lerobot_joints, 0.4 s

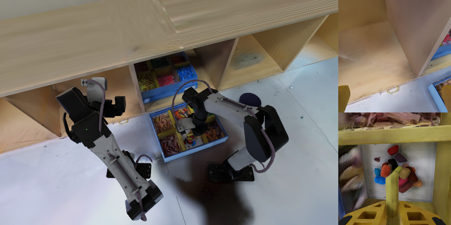R joints 37 87 56 -64 -10 -72, 167 -68 83, -16 10 -98, 94 33 -12, 10. L joints 41 40 66 -66 33 26, 192 279 320, 84 2 -55, 2 -100 -2, 94. Camera -177 30 872, 49 3 -87, 3 -100 -2
{"right_j1.pos": 36.6, "right_j2.pos": 86.7, "right_j3.pos": 56.4, "right_j4.pos": -63.6, "right_j5.pos": -9.7, "right_j6.pos": -72.0, "right_grip.pos": 11, "left_j1.pos": 41.1, "left_j2.pos": 40.0, "left_j3.pos": 65.7, "left_j4.pos": -66.1, "left_j5.pos": 32.7, "left_j6.pos": 25.9, "left_grip.pos": 100}

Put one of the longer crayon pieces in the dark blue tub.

{"right_j1.pos": 21.9, "right_j2.pos": 83.2, "right_j3.pos": 66.5, "right_j4.pos": -75.1, "right_j5.pos": -8.6, "right_j6.pos": -79.4, "right_grip.pos": 5, "left_j1.pos": 41.1, "left_j2.pos": 40.0, "left_j3.pos": 65.7, "left_j4.pos": -66.1, "left_j5.pos": 32.7, "left_j6.pos": 25.9, "left_grip.pos": 100}
